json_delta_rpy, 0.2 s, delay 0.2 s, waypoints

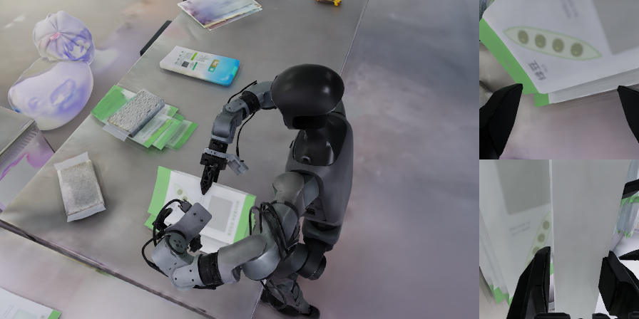R 226 155 153, -8 79 -61, -2 61 79, 34. L 229 267 162, 28 -65 -70, -86 16 -49, 81. Camera -53 554 950, 25 -53 -81, -91 -42 0

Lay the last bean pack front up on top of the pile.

{"right": {"position": {"x": 1.1, "y": 7.3, "z": -7.6}, "rotation": {"roll": 2.2, "pitch": -1.2, "yaw": 0.4}, "grip": 0.00}, "left": {"position": {"x": 0.0, "y": 0.5, "z": -0.2}, "rotation": {"roll": 0.2, "pitch": 0.1, "yaw": -0.3}, "grip": 1.00}}
